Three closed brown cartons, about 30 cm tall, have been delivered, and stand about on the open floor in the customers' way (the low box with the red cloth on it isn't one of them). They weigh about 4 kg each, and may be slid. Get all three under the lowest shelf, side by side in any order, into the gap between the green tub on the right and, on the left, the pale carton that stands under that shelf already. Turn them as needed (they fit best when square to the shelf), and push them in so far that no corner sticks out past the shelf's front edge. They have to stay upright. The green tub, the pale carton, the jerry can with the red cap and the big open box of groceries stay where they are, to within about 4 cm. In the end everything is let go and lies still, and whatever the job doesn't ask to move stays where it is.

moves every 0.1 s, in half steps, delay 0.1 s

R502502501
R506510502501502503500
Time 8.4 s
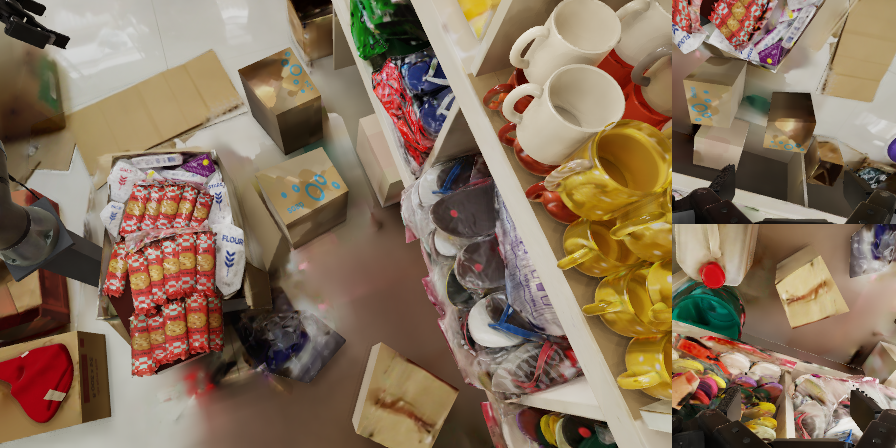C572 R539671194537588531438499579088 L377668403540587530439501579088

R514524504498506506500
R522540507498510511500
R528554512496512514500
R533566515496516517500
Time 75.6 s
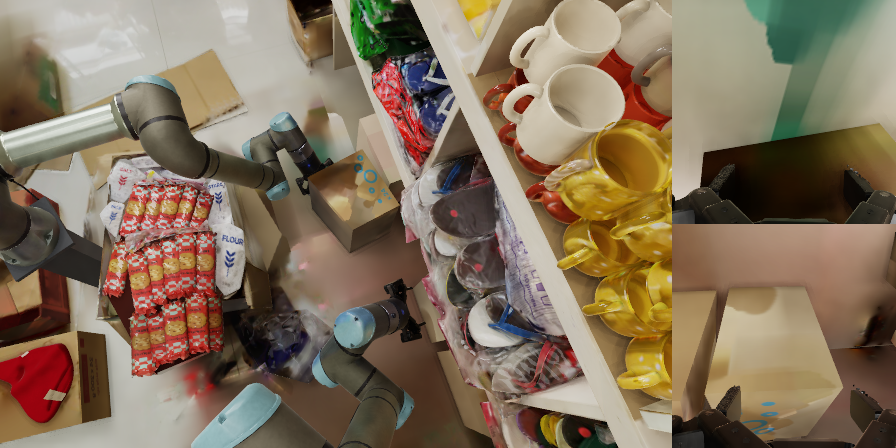C572 R556791291556579526470489595088 L498865399546577456585477548088

L529496457
L500500500500500500500
L500500500
L477504528
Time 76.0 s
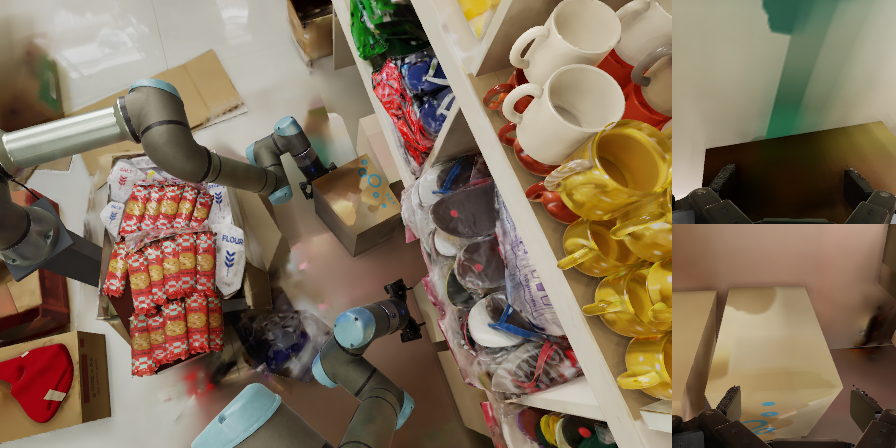C572 R556791291556579526470489595088 L500865396546577455585478548088

L494500508
L497498508
L501496503
hold
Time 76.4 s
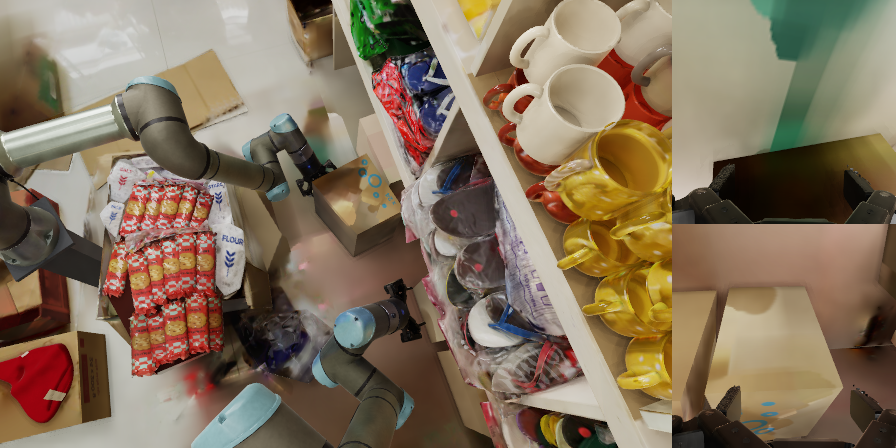C572 R556791291556579526470489595088 L498866398546577455585477548088

L512492501
L526490500
L529490500
L521498497
L514500497
L517500497
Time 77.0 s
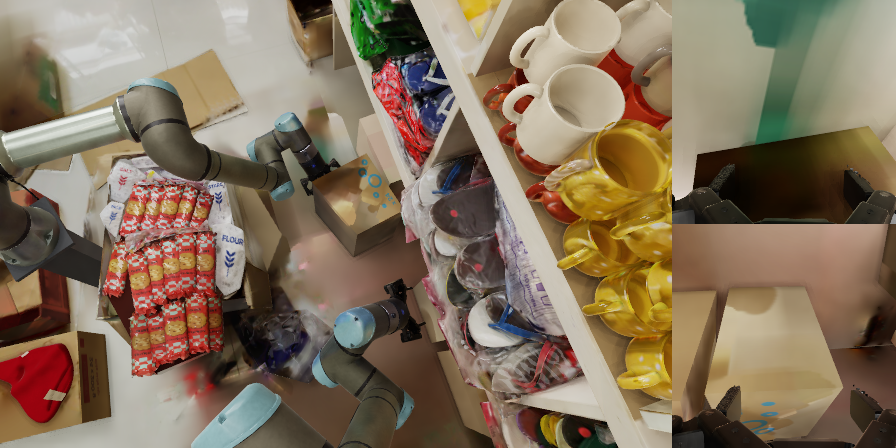C572 R556791291556579526470489595088 L503864398546577455584477548088

L513502492
L511504488
L508506484
L510506485
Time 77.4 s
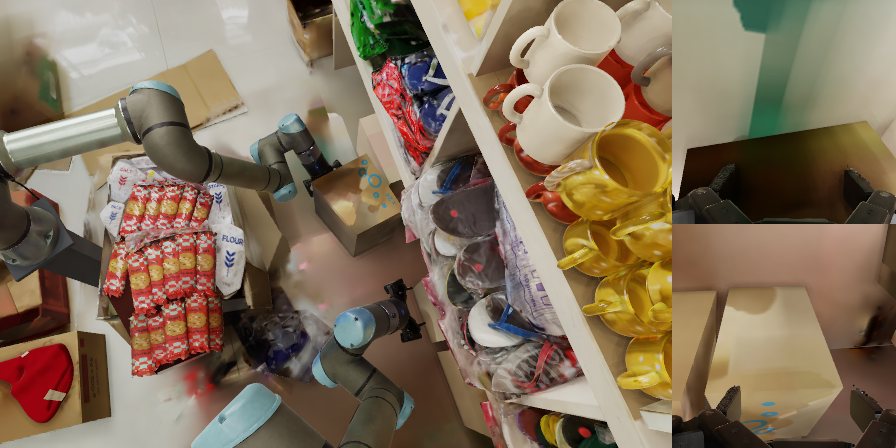C572 R556791291556579526470489595088 L505864397546577456584477549088

L513504477
L515502469499502502500
L512500474
L525500459
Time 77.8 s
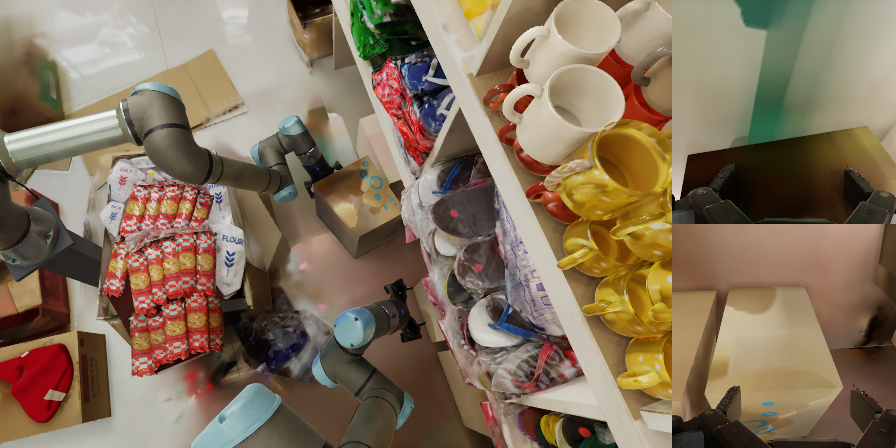C572 R556791291556579526470489595088 L505865396546577456584478549088

L529500452
L513502473
L511502476
L520500466
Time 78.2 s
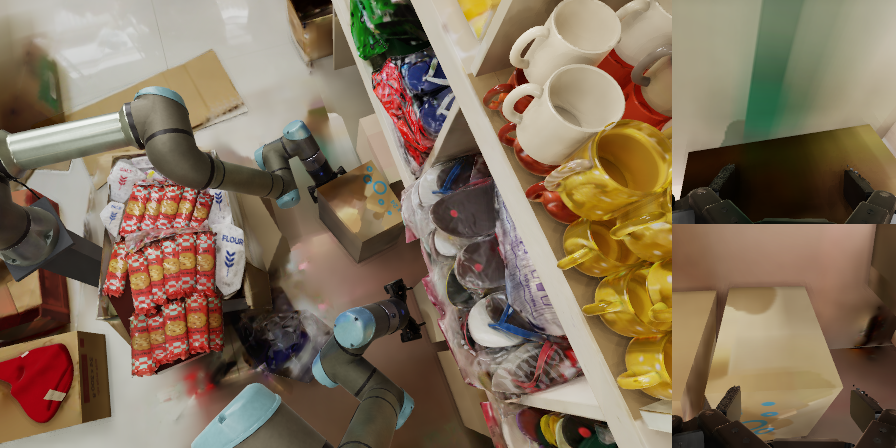C572 R556791291556579526470489595088 L509865390545577455585478548088

L512500474
L513500470
L525498459
L517500468
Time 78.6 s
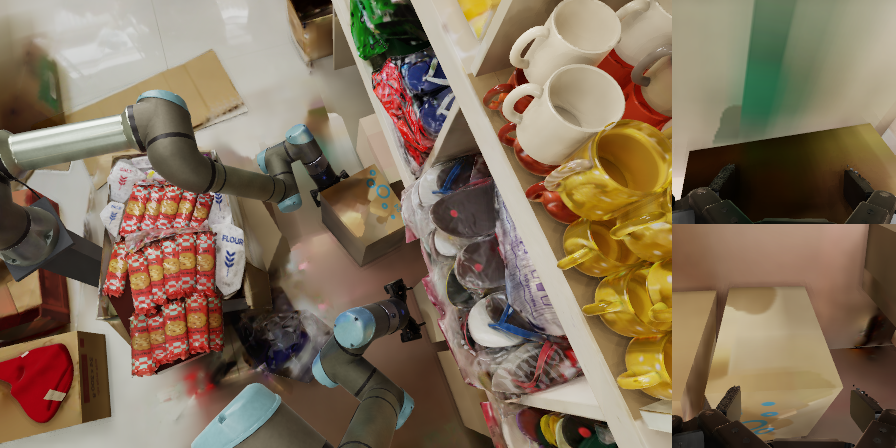C572 R556791291556579526470489595088 L510865388545577455585478548088

L530498455
L514502471
L511504476
L513502473
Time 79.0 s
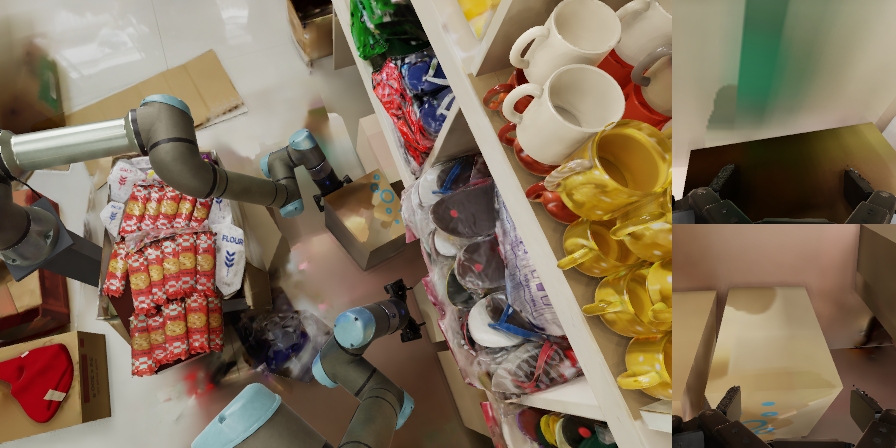C572 R556791291556579526470489595088 L513865383546577455585478548088

L512500474
L515500474
L513500473
L516502472
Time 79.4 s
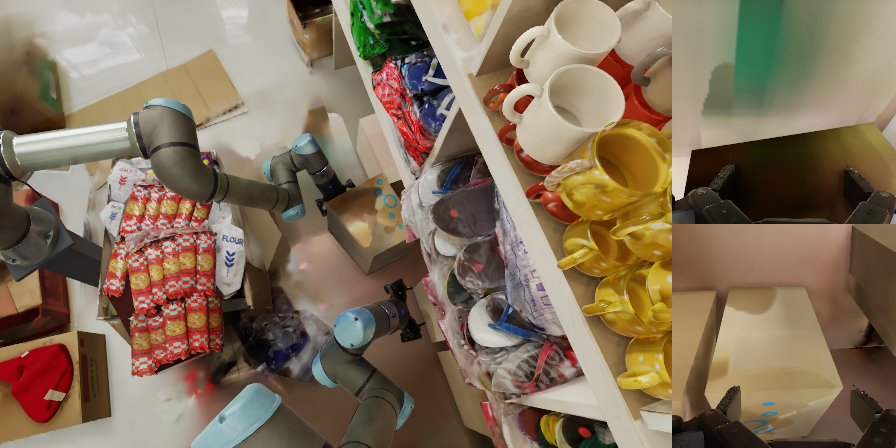C572 R556791291556579526470489595088 L515865380545577455585478548088

L514502476
L515500477500506500500
L519500479500510500500
L516500479500508500500
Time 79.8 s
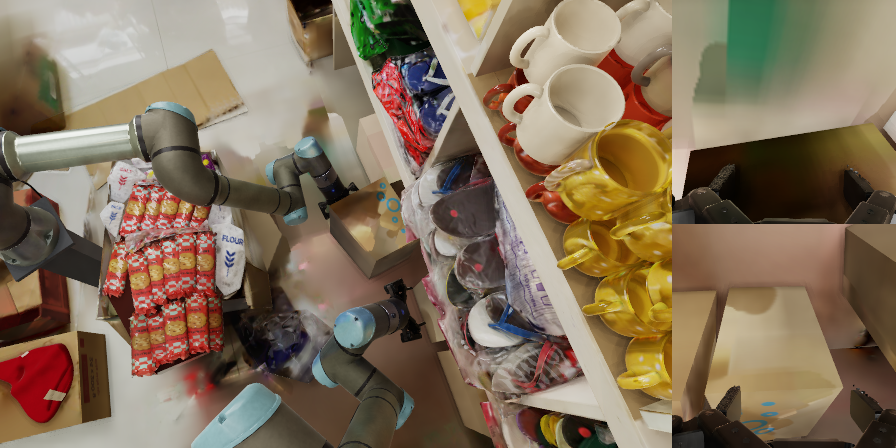C572 R556791291556579526470489595088 L518865376545577455585478547088

L517500478498508499500
L519502479500508500500
L518500481500508500500
L515500477500508500500
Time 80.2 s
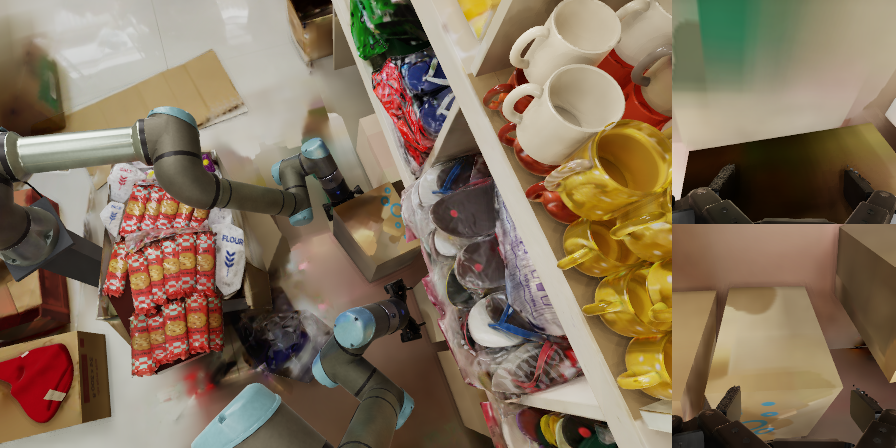C572 R556791291556579526470489595088 L521865374543577453588478543088

L517502478500508500500
L517500478498508499500
L513506470499508502500
L536496464500510500500
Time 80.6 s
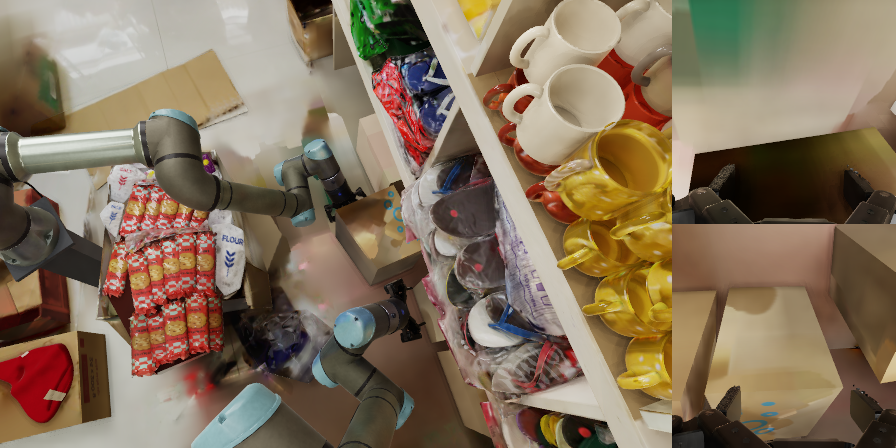C572 R556791291556579526470489595088 L523866372541577451589478540088

L514504476
L512502479500504500500
L509502479500506500500
L504488491
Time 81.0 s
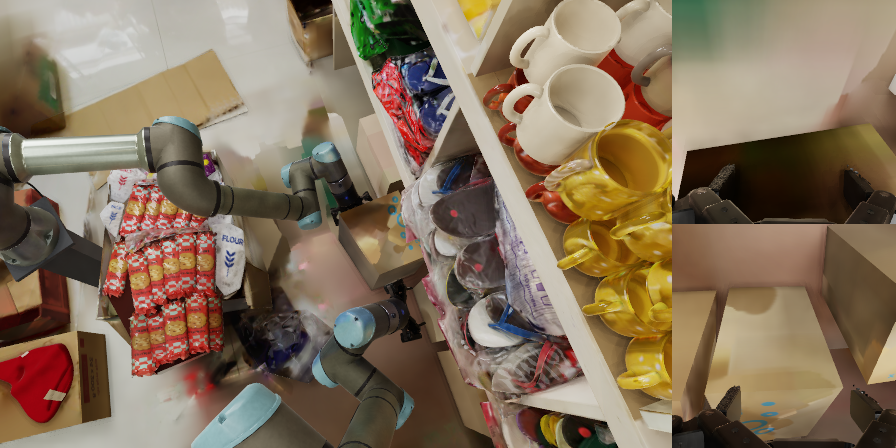C572 R556791291556579526470489595088 L527865368539577450590478537088

L496474509
L493426514
L478394526
L471370526
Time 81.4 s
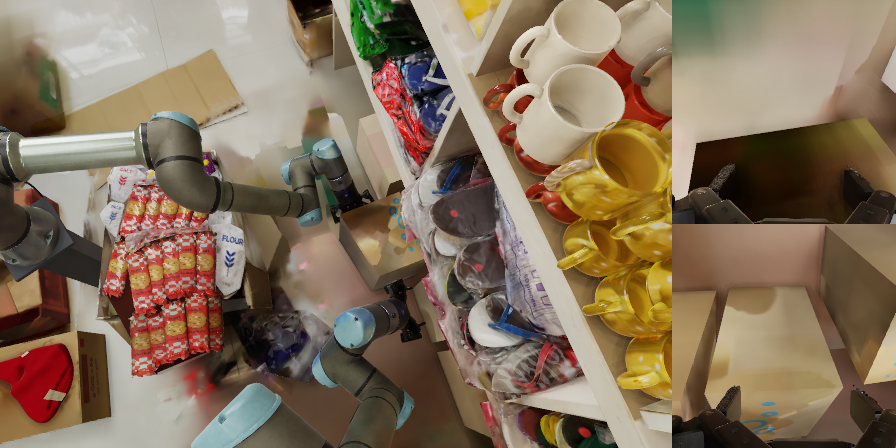C572 R556791291556579526470489595088 L525859369538577449591479535088

L475368527
L471372526
L472372524
L471372526
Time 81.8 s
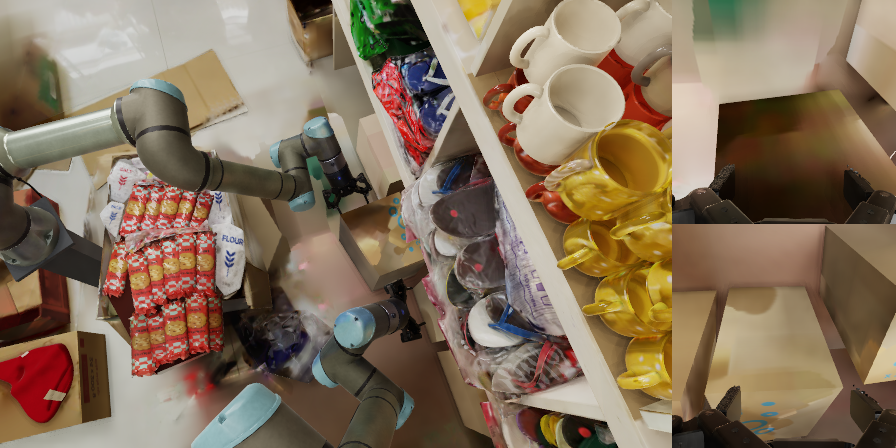C572 R556791291556579526470489595088 L519836374538577449591479535088

L471370526
L471372526
L469372525
L471372526
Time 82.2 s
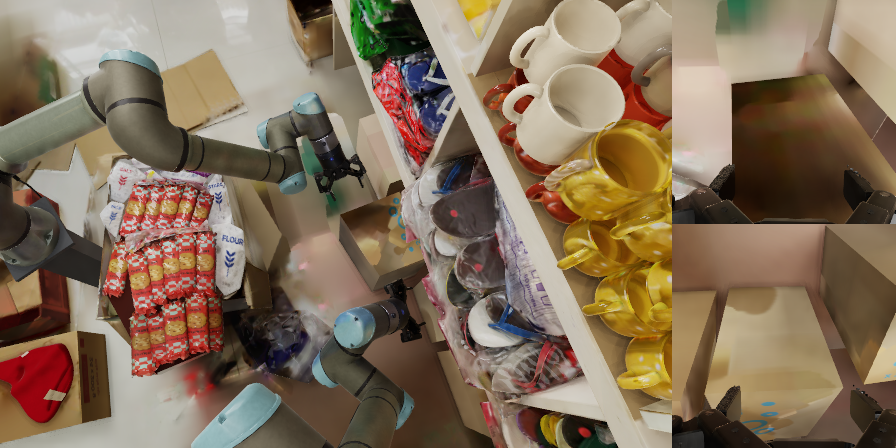C572 R556791291556579526470489595088 L513810379538577449591479535088

L471372526
L482418517
L491466506
hold
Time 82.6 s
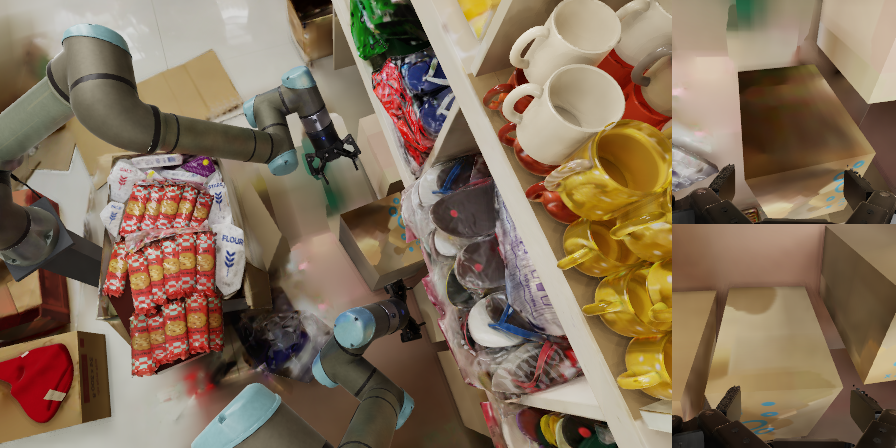C572 R556791291556579526470489595088 L510794382538577449591478535088

hold
L500500500
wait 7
R482504527500496500500
R431516593502486501500
R361532670506474502500
R304542709508466503500
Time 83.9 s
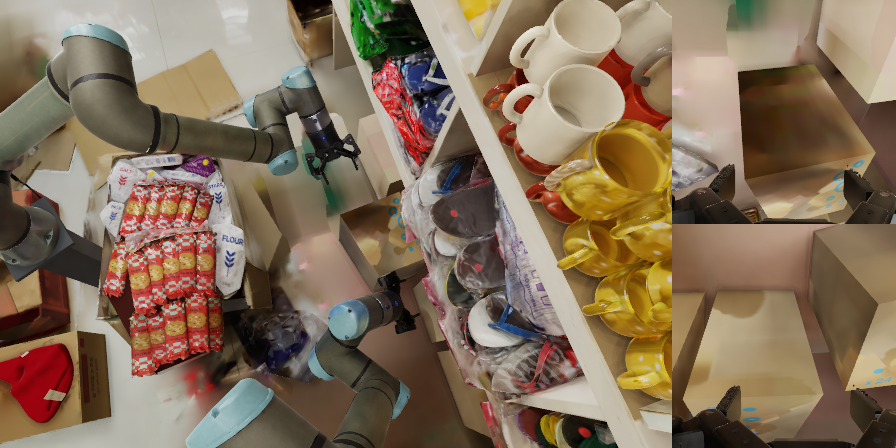C572 R545793306553578532463488592088 L510794382538577449591478535088

R295540690506468502500
R340530629503476502500
R421516558502488501500
R480506513
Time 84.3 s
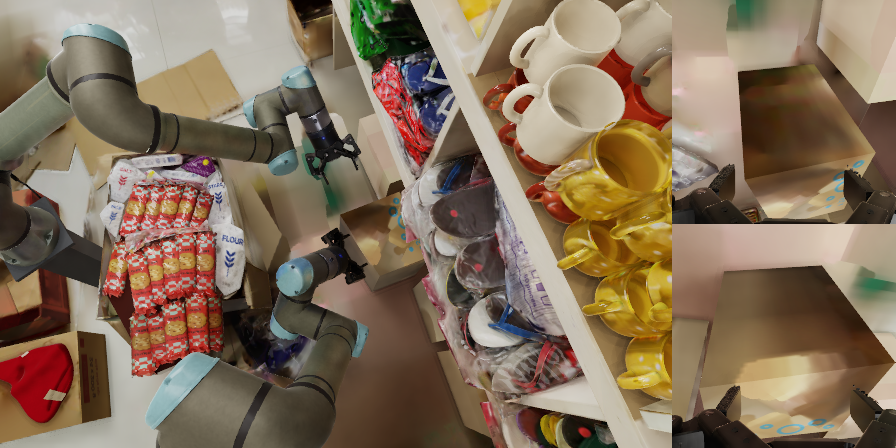C572 R516798332546578542449484585088 L510794382538577449591478535088

hold
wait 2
R501518506
R504562515
R509624523
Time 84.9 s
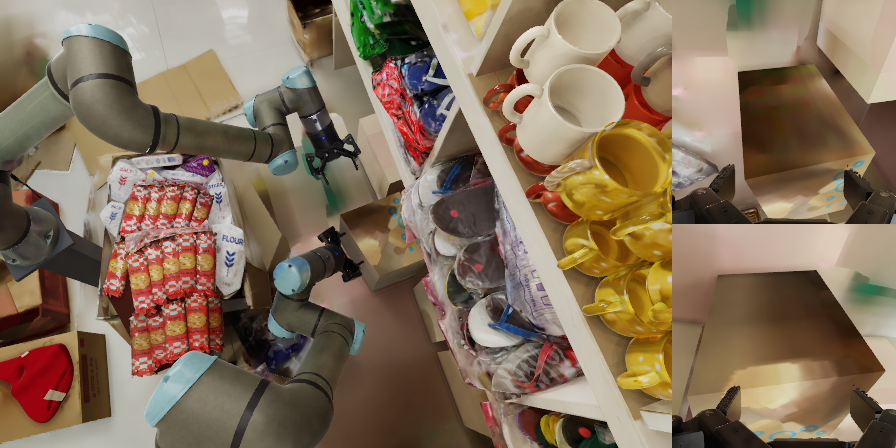C572 R517802333546578542449484585088 L510794382538577449591478535088

R509682523
R506718513
R500730500
R494718484
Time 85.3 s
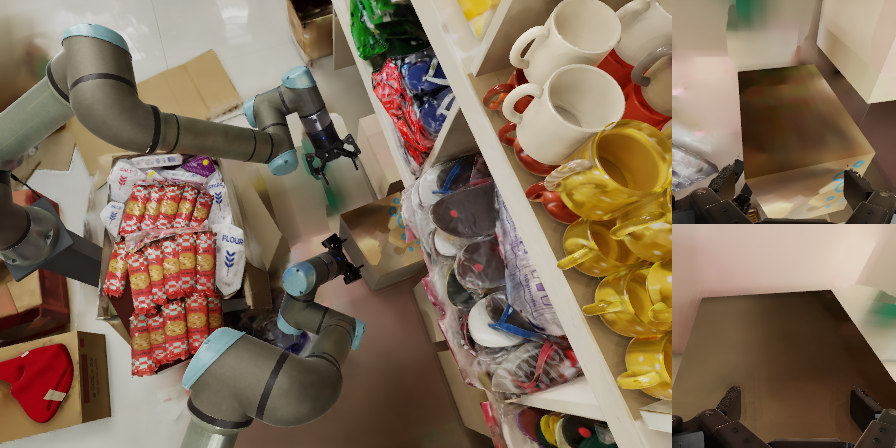C572 R518833336546578542449484585088 L510794382538577449591478535088

R491682475
R489620476
R494554487
R498512496
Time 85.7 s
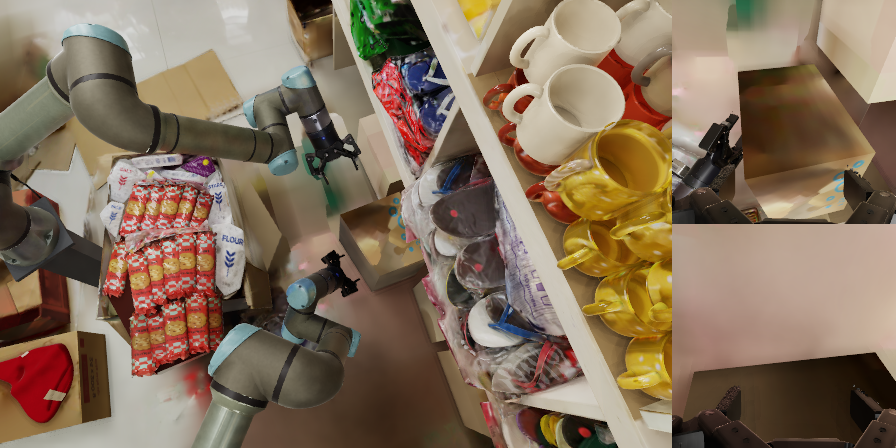C572 R516863332546578542449484585088 L510794382538577449591478535088

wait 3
R510500507
R520500513
R526502515
R519504510
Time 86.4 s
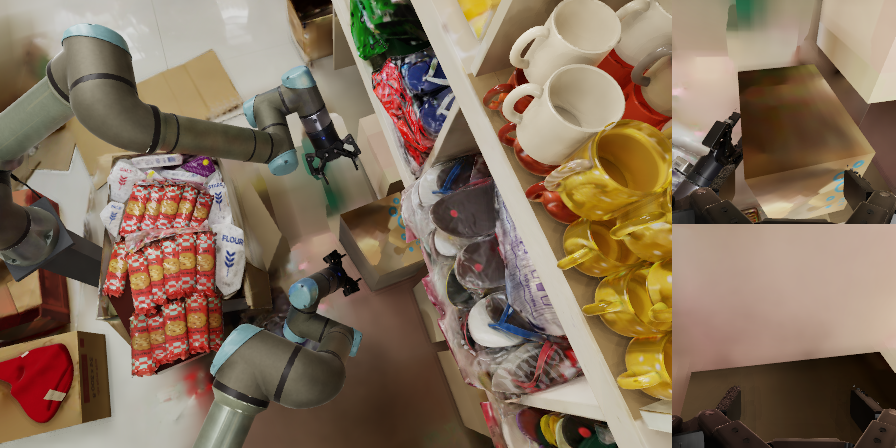C572 R518863334546578542449484585088 L510794382538577449591478535088

R516506508
R515504510
R514506512500504500500
R510504514500506500500
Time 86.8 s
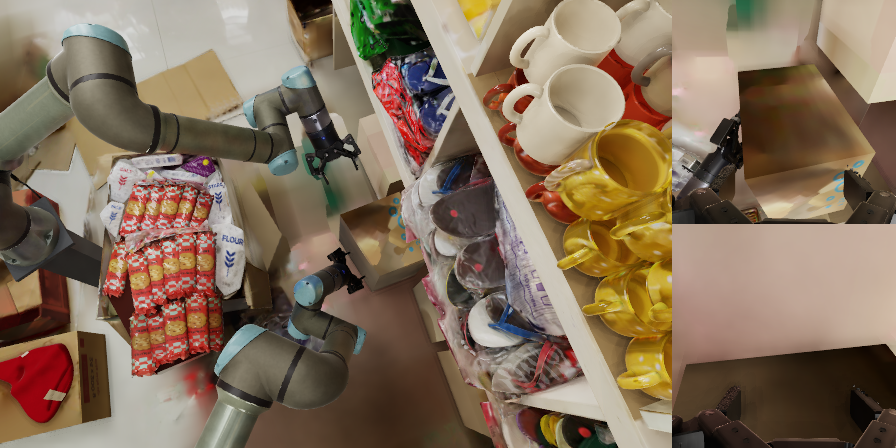C572 R521864336546578542449484585088 L510794382538577449591478535088

R516502520500510500500
R518500524500512500500
R516498520500510500500
R515498517501510498500
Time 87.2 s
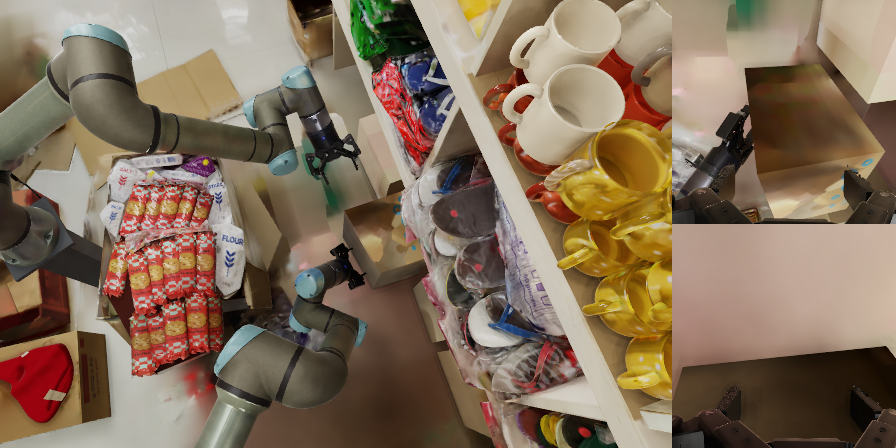C572 R523865339548578539454484587088 L510794382538577449591478535088

R517498521500512500500
R517496518501510498500
R517496518500510500500
R517498518500510500500
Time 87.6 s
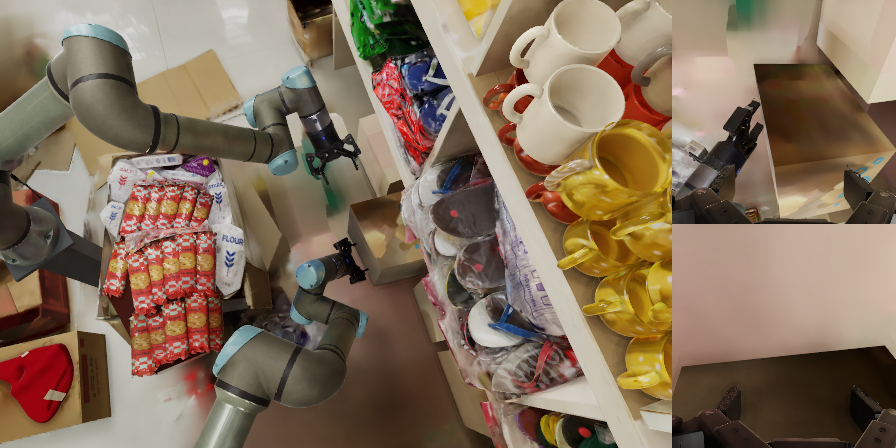C572 R526864342551578537459484590088 L510794382538577449591478535088

R515500517500510500500
R516498515501510498500
R517500518501512498500
R518500517500510500500
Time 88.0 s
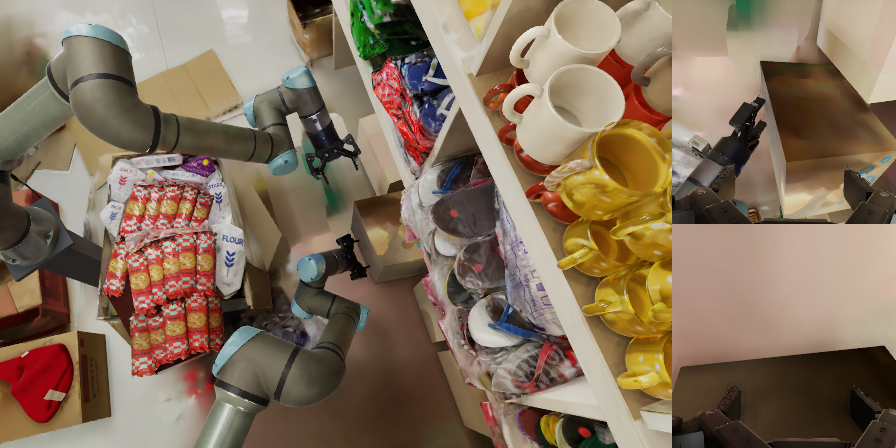C572 R528864346553578534464484592088 L510794382538577449591478535088

R518498517500510500500
R519498518500510500500
R519498515501510498500
R520498513500508500500
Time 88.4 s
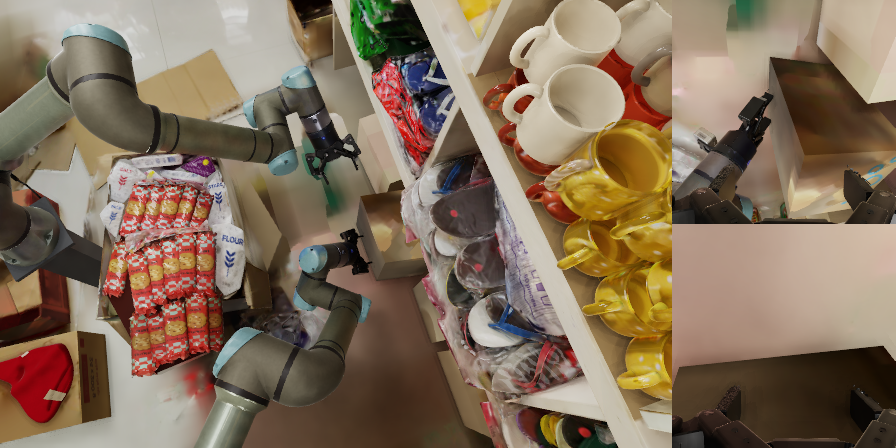C572 R531864349555578530470484594088 L510794382538577449591478535088

R524500511500506500500
R534500513
R538498508
R528498504
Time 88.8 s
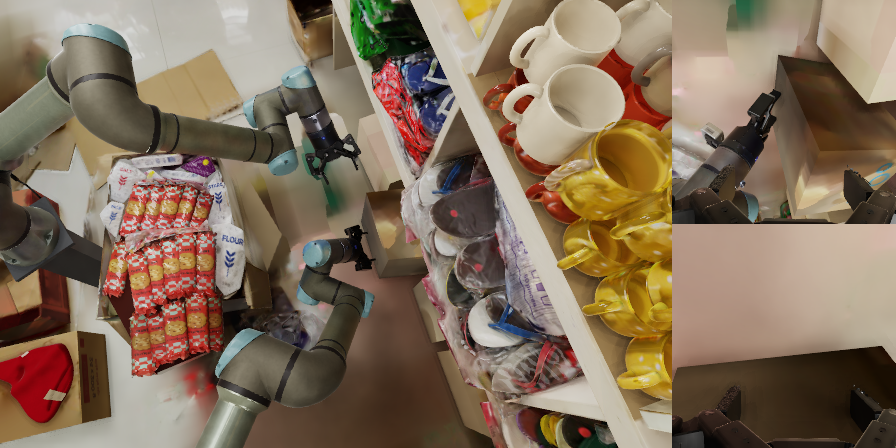C572 R535865352556578529473484595088 L510794382538577449591478535088

R527498503
R530500505
R527500503
R528498504
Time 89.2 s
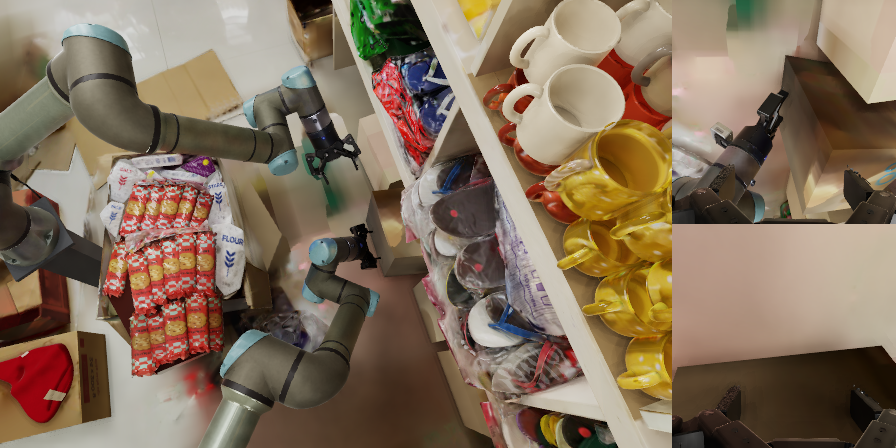C572 R539864353556578529473484595088 L510794382538577449591478535088

R528498504
R527498503
R529498500
R528500497500496500500
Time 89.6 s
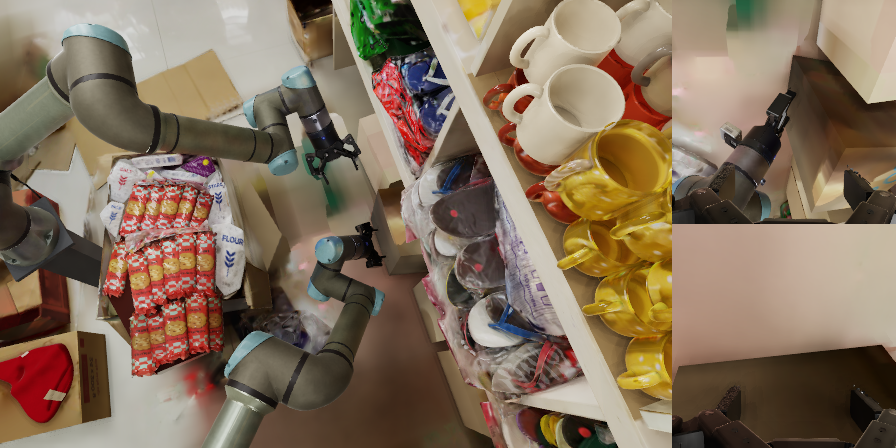C572 R542864354556578529473484595088 L510794382538577449591478535088

R527500499
R527498499
R549494506501494498500
R528500502
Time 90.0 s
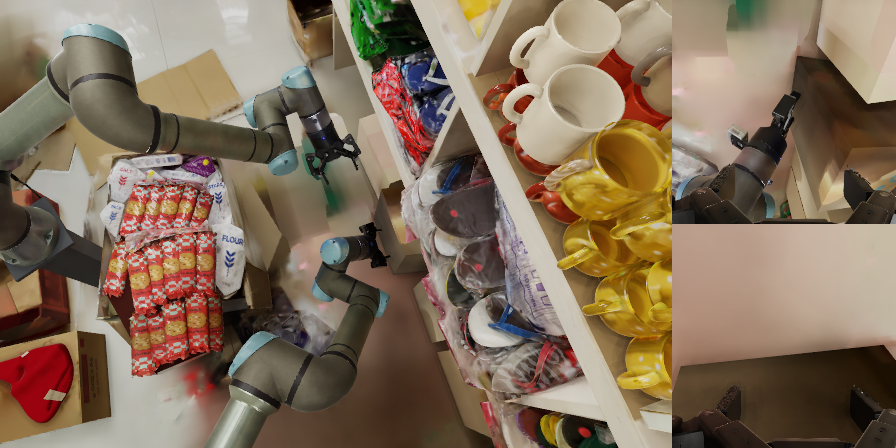C572 R545865353555578530471484594088 L510794382538577449591478535088

R541496510
R543496512
R551496514
R525504502
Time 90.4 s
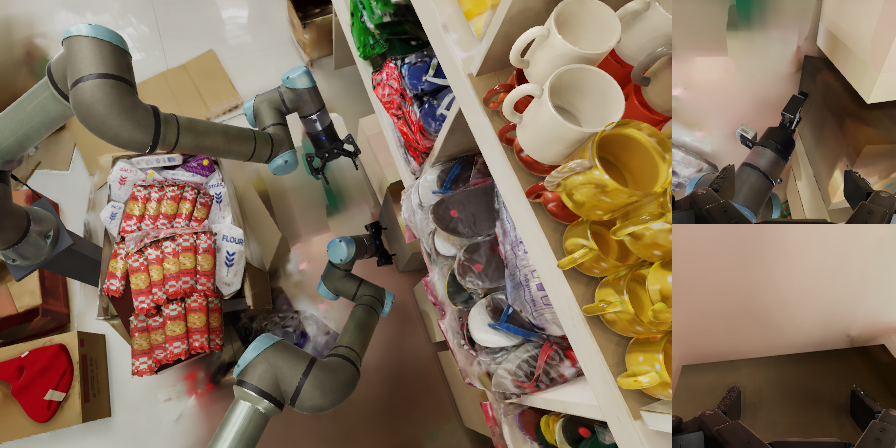C572 R551864355555578531470484594088 L510794382538577449591478535088

R528502504
R527500503
R528498504
R528500504
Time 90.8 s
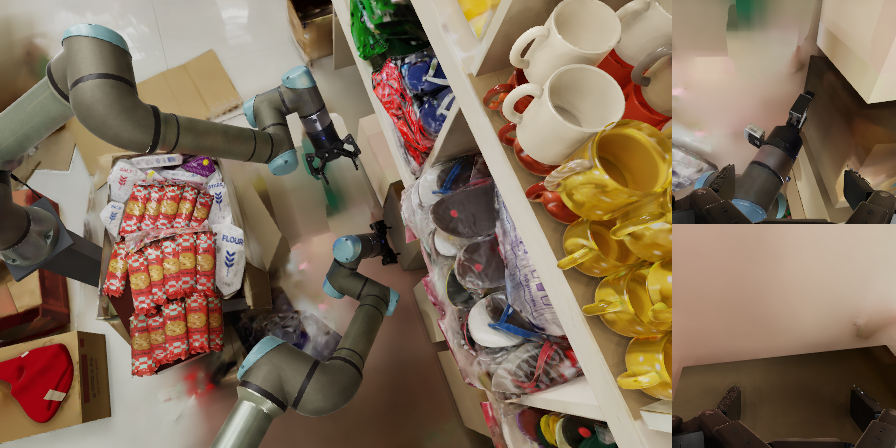C572 R554865356555578531470484594088 L510794382538577449591478535088

R528498504
R525496502
R532494509
R513504499
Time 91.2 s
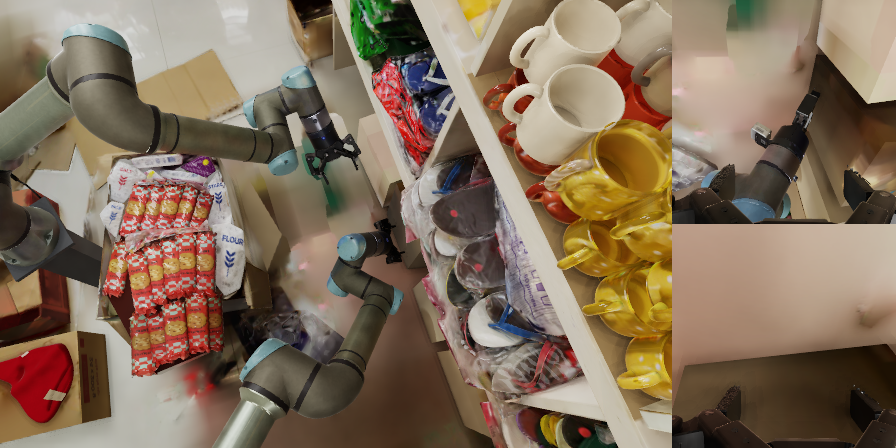C572 R558864357555578531470484594088 L510794382538577449591478535088

R518502502
R504486498
R487472491
R463434487
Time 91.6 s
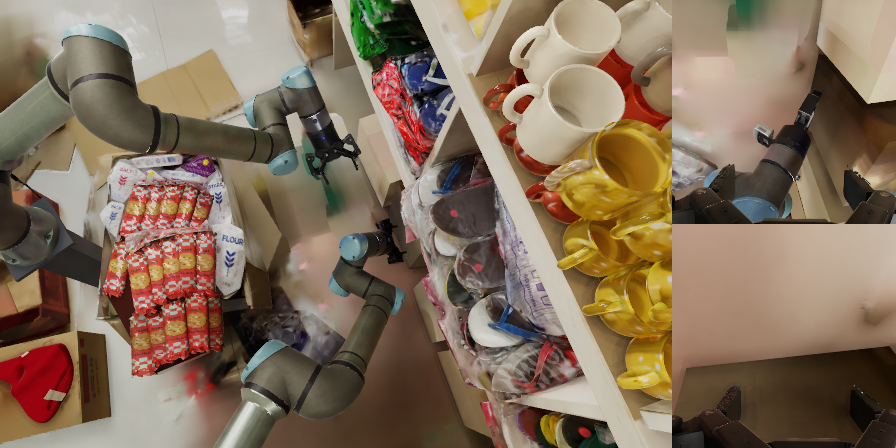C572 R558864357555578530470484594088 L510794382538577449591478535088

R451408491
R447394486
R448392487
R447394486
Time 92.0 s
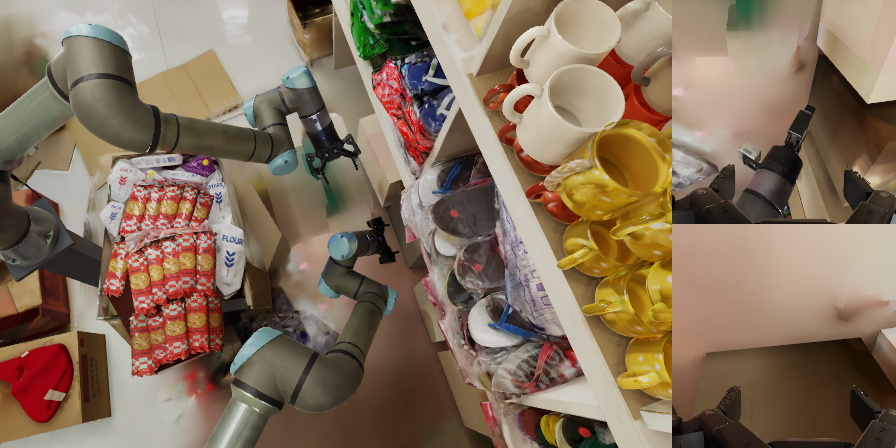C572 R550850354555578530471484594088 L510794382538577449591478535088

R446394488
R446396488
R445396485
R445394485
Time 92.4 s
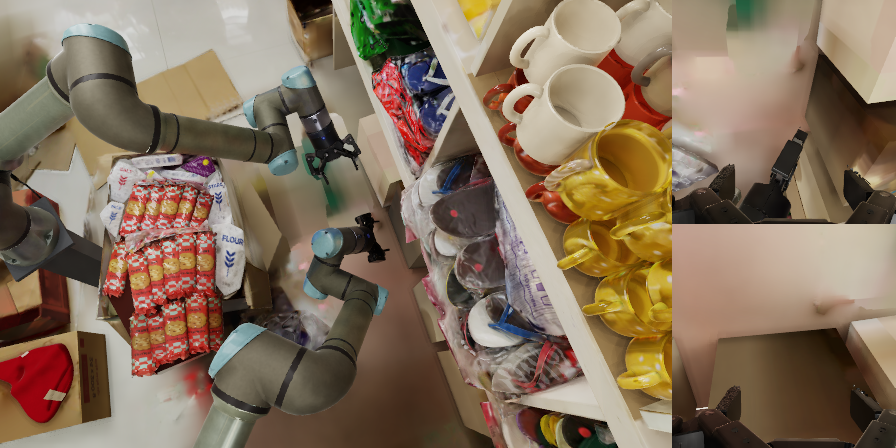C572 R540832351555578530471484594088 L510794382538577449591478535088

R445394485
R464430493
R487468498
R503498502
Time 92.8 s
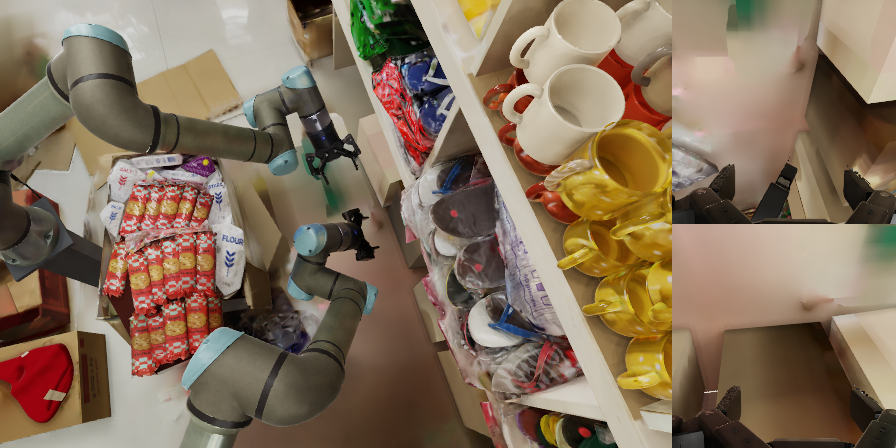C572 R531816349555578530470484594088 L510794382538577449591478535088

hold
R500500500
R500500500
hold
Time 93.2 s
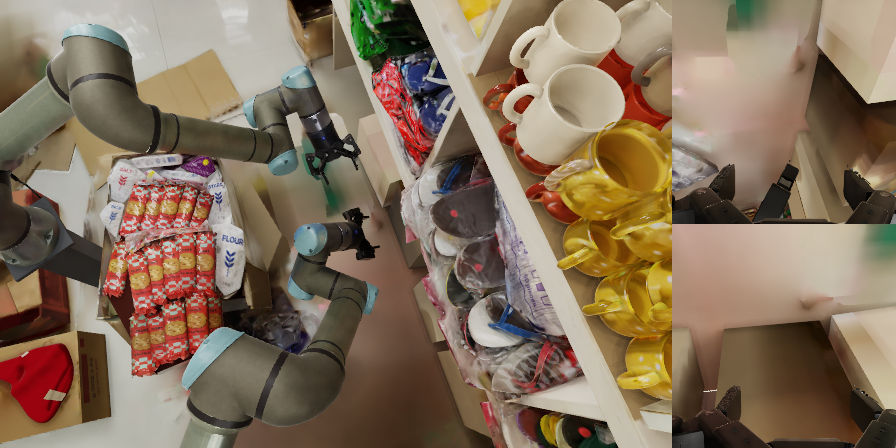C572 R532816349555578530471484594088 L510794382538577449591478535088

hold
hold
hold
hold
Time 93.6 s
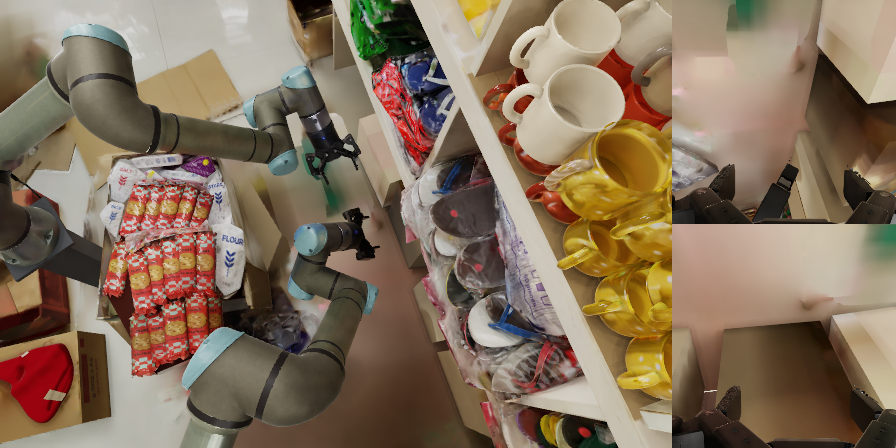C572 R532816349555578530471484594088 L510794382538577449591478535088

hold
hold
hold
hold
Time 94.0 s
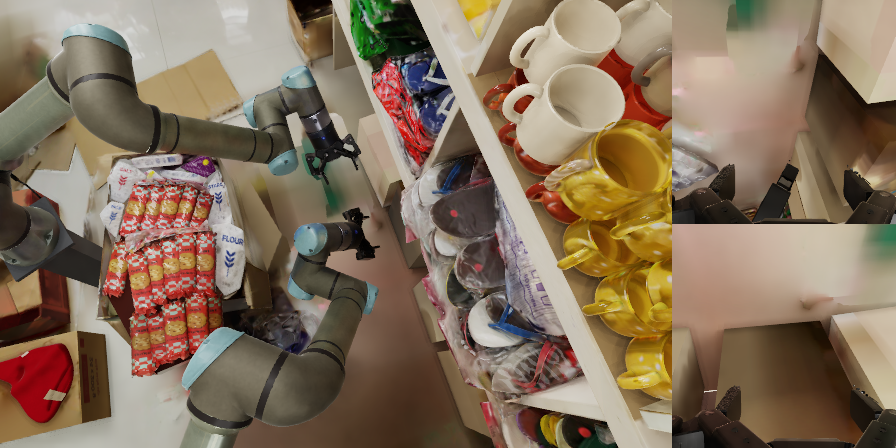C572 R532816349555578530471484594088 L510794382538577449591478535088

hold
hold
hold
hold
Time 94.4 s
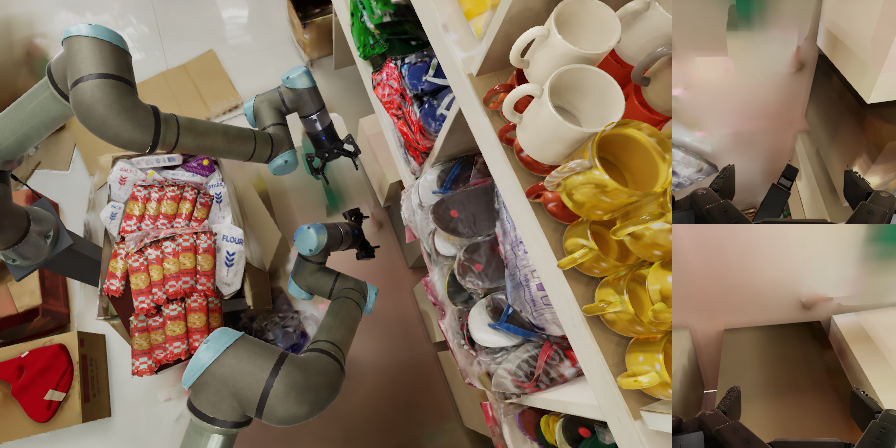C572 R532816349555578530471484594088 L510794382538577449591478535088

done
